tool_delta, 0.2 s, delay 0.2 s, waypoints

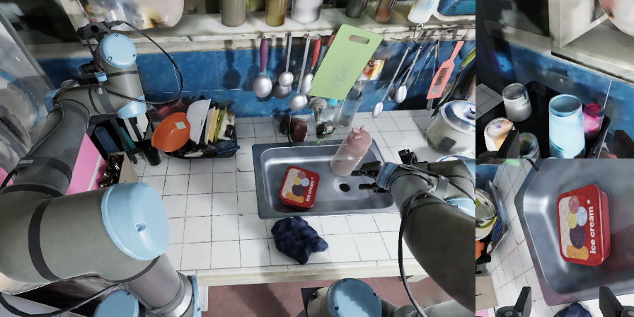R 411 753 505, -67 64 37, 56 77 -31, 65. L -455 435 765, -56 47 68, 77 1 64, 88. Camera 934, -2 77 63, 100 2 0

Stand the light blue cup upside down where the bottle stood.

R500499500500500500499 L474504531502506496500
